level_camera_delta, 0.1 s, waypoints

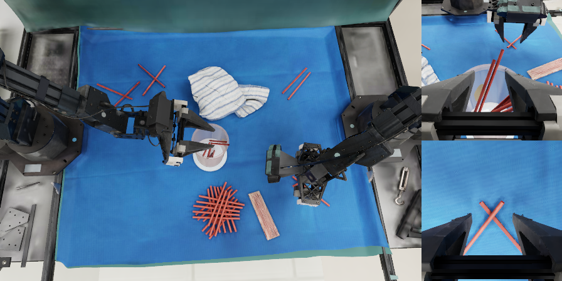R 248 763 141, -1 100 0, 13 0 99, 47. L 1 641 222, 97 25 -6, -6 -1 -100, 35. Camera 795, 1 95 32, 100 -1 0

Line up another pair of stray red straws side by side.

R505504498500500500499 L500500501500500499532
